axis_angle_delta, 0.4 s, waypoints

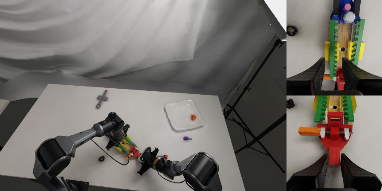R 209 -22 26, 40 64 -66, 85 -52 1, 22. L 256 103 104, 2 3 -100, 85 -52 0, 31. Camera -70 -37 919, 64 3 -77, 9 -100 3

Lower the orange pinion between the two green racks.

right position: 0.0 0.0 0.0; gripper: 4.4
left position: -0.1 0.1 0.7; rotation: -0.89 0.28 -0.35 0.4
